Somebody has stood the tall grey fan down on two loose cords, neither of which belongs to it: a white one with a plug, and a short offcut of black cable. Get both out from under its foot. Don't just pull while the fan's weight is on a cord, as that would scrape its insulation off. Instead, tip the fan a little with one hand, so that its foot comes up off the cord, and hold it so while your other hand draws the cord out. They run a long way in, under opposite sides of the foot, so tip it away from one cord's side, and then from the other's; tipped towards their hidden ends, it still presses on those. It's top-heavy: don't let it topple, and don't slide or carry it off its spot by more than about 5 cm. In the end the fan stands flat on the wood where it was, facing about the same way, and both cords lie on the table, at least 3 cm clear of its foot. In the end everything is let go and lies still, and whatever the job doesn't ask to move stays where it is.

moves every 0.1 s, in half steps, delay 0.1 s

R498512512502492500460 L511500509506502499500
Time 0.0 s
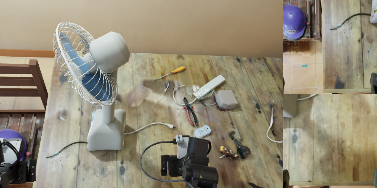C555 R560714325493588548599502510098 L424714313498588548600498508098

R495522523504484501460 L522500517512506499500
R487542544506470501460 L540502531522510495500
R481550559509458505475 L556498541530512494500
R484536550509466505485 L545490535528508495500
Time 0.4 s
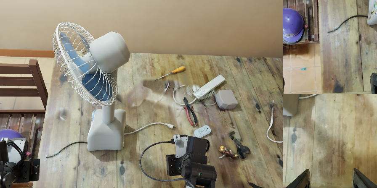C555 R559719328490588547598502517044 L427716316500586551600498504098

R483538557513462504500 L548484542533508494500
R479538561515456504500 L551484550537510491500
R480532551513462504500 L546490543531510492500
R479540557513460504500 L550484548533510492500
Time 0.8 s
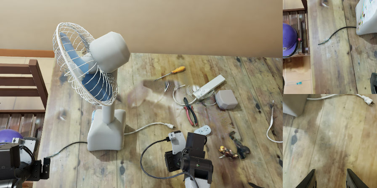C555 R558726335481586547594503534035 L435717321505579561600496497098

R477544559515456506500 L553480556539510491500
R482534549513462506500 L548482544533510492500
R480540553511460507500 L546480547535510492500
R477542557513456506500 L551474554541510491500
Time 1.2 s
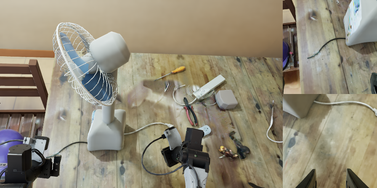C555 R556734343472584546587502550035 L443718326511571570599494491098

R477534545511462507500 L548478544535510494500
R478544549511460507500 L550476548537512493500
R478546551513456506500 L551468554541510493500
R481536543511462507500 L544470543537508493500
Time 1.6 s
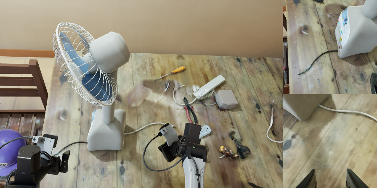C555 R554741351463582543576501564035 L450719333517561578598493484098

R480540547511460507500 L548470546539510491500
R478534553515456508500 L551466552543510491500
R480520547515462508500 L544468543537508493500
R480528551513460508500 L548468546539510493500
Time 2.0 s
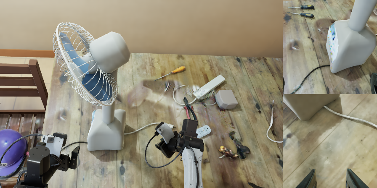C555 R552750358454581537564500577035 L458720338525549584597492476098

R478532553513456508500 L551470552541510491500
R481522545511462509500 L542476545535508492500
R477534541509460509500 L550478548535510492500
R472538538507456511500 L555470554541510491500
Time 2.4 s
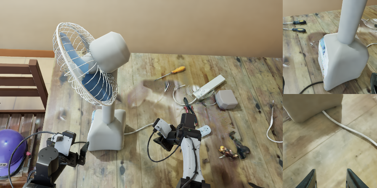C555 R551756368448579533549496587035 L466720344531536588595494469098

R476528531507462511500 L550470544537510491500
R474540532505460511500 L552474548537510491500
R473542526501458512500 L553466550541510491500
R475530525501464510500 L548464544537510493500
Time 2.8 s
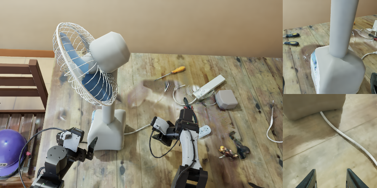C555 R550763376442577528533491594035 L474720351537524590593496463098

R474534517499464510500 L541470539533510494500
R470532504495466511500 L532466532532508494500
R468526506498468512500 L532466528530508494500
R468526500494472513500 L531472522526508497500
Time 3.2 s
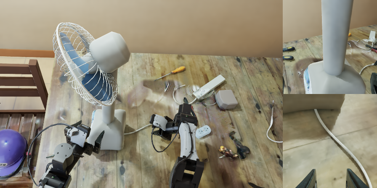C555 R549768384439576523518486597035 L479720358540512591592497460098

R470520488491478511500 L524470515522508497500
R472514485489482511500 L520468514520506498500
R474512483489484511500 L518468514516504498500
R476512487489486511500 L520470518514504500500
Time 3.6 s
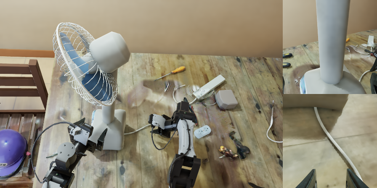C555 R548771387437575518509484598035 L482720361542506591591498458098

R476516485489486511500 L520470518512504500500
R476518485487486512500 L519468520510504501500
R474516485487486512500 L518470518510502501500
R475512481487490512500 L516474514510502501500
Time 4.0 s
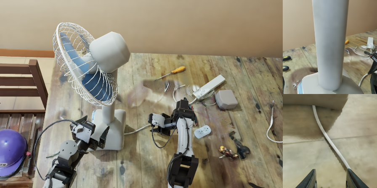C555 R548773389436575517504482598035 L484719363543505590590499457098

R474510471483492512500 L511480509508502501500
R476506469483496512500 L509484505506502501500
R478504472485496512500 L507480505508502499500
R479506474487496512500 L506480503508502499500
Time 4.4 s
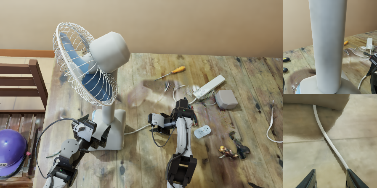C555 R547774389435575515502482598035 L485719364543505590590499457098

R479504476487496512500 L506480503508502499500
R481506478487498510500 L504482503506502501500
R486504484491498507500 L504484503
R493506491495500505500 L504492501
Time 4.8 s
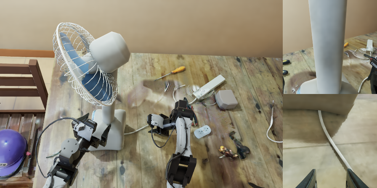C555 R545774387433573511501486599035 L485717365543502590590500457098

R497506494
R502506498 L502506500
R504498503 L500506500
R505494505
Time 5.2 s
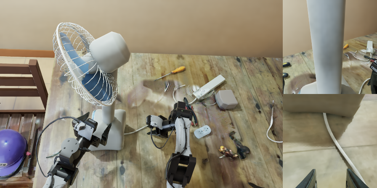C555 R544775385431572508501489599035 L485716365543501590590501457098

R503494506
R505494505
R505494505
R503494506
R502494504
R502494504
R502496502
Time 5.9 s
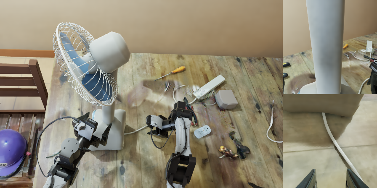C555 R544775386431572509501488599035 L485716365544501590590501456098

R502494502
R500496500
R500494500
R500496500
R502496500
R490502501 L506502515
R478508505 L512502533
R461520511 L521500552500500500477
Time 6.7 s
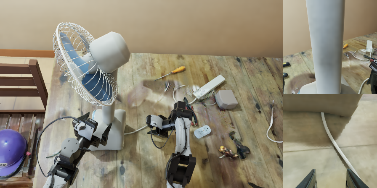C555 R544776386431572509501488599035 L486716366544502590590501456098

R445522515 L526494561502500498477
R452512516 L520490544502498498487
R458510517 L519490536
R468508518 L516488530
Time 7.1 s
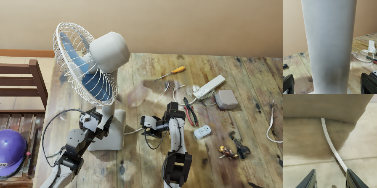C555 R537780387431572508500489599035 L489718374544503590590501456076

R472512516 L516488532
R473514511 L512492529
R475508511 L511496525
R479508509 L511496521
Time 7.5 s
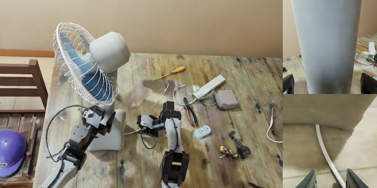C555 R533782389431572509501488599035 L491717378545502589589501455076

R485510506 L509494521
R486512504 L509494521
R486516504 L509494521
R486516502 L508494519
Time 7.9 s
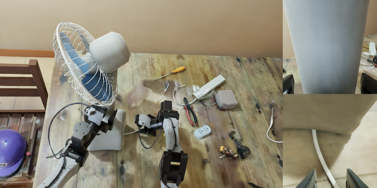C555 R531782390431571510501487599035 L493717381545502589589501455076

R488514501 L506496513
R492514501 L503496508
R494514499 L503496506
R496514499 L503494506
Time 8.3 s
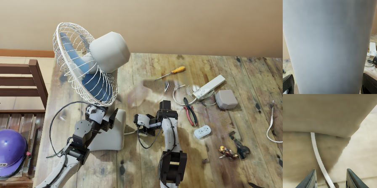C555 R530782391431571510501487599035 L493717383545502589589501455076

R496514499 L503494506
R496512499 L503494506
R498510498 L500494504
R500510498
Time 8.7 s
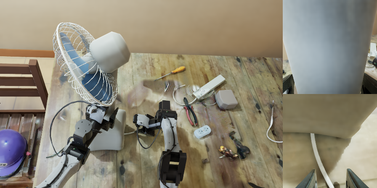C555 R529783391431571510501487599035 L494717383544502590590501456076

R502508500
R502506500
hold
hold
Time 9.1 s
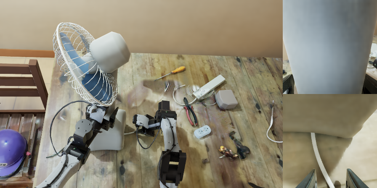C555 R529783390431572510501487599035 L493716383543502590590501457076

L502500500500502500464
L502500500500502500464
L502500500500502500481
L496500500500500500487
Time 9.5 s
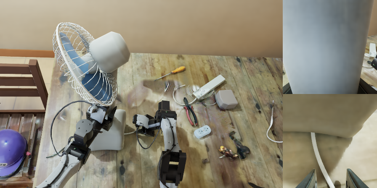C555 R529783390431572510501487599035 L494716383544502590590500456054

L496500500500500500487
L498500500500500500487
L499500490502500500490
L500498482504500501490
R502512500 L498498468508500501490
R502518498 L495496458512500500490
R502518498 L493496463510498501490
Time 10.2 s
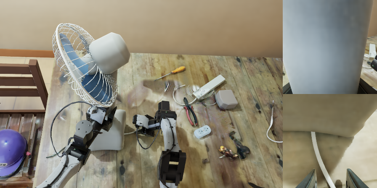C555 R529784390431572510501488599035 L494716382545500590590501455054

R503526496498500500493 L491496463508498501490
R504522498500500500493 L492496465508498501490
R504524500 L490496465508498501490
R503530496500500500495 L492496469508498501490
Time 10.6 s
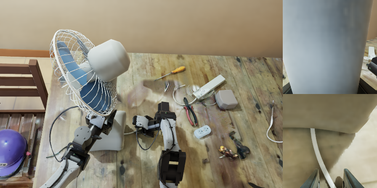C555 R529787390431572510501488599029 L494715378545495589589503455054

R504528498500500500495 L493498473506498501490
R504526498 L493498475506498501490
R504532498 L492498481506498499490
R505538495 L492498485506498499490
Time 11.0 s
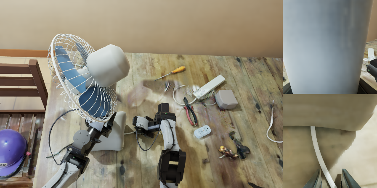C555 R529788390430571510502488599024 L494715376545492589589504455054

R505538493 L493498489
R507538493497500492500 L493498489
R507536491497500490500 L493498489
R509536491497498490500 L493498489
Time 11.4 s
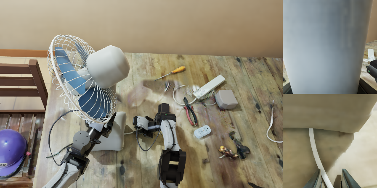C555 R528788391428569511502487599024 L494715375545491589589505455054

R509536491497500490500 L493498489
R507536491497498490500 L493498491
R509536493497500490500 L495500493
R509536493497500490500 L496500497
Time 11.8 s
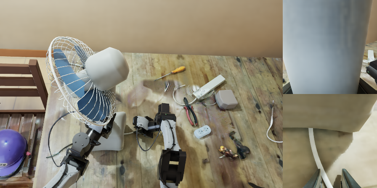C555 R528788391428568511502486599024 L494715374545489589589505455054

R509536493497500490500
R509536491497500490500
R509536489495500489500 L496500500
R509536491495500489500
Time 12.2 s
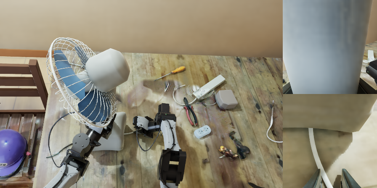C555 R528788391428568511502486599024 L494715374545489589589506455054

R509536491495500489500
R509536493497498488500
R509536493497498488500
R509536493497500488500
R509536493497500488500
R509536493497500488500
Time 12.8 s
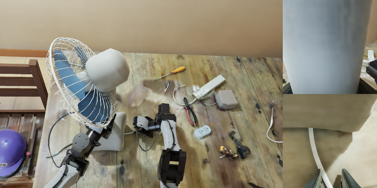C555 R528788391428568511502486599024 L494715374545489589589506455054

R509536491495500489500
R509536491495500489500
R509536491495500489500
R509536493497500488500
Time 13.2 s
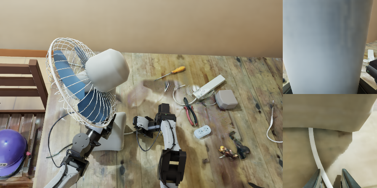C555 R528788391428568511502486599024 L494715374545490589589506455054

R510528485497498488507
R509522477497498488507
R509528477495500489505
R509534477491500489500
